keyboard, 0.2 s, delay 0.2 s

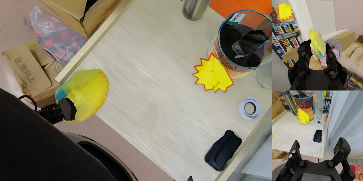R 185 880 -95, 49 26 83, 86 -2 -51, 121. L -186 1003 99, 75 57 34, -52 82 -23, 43. Camera 1023, 0 99 15, 100 0 0

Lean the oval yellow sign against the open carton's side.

L> d3 r15 w3
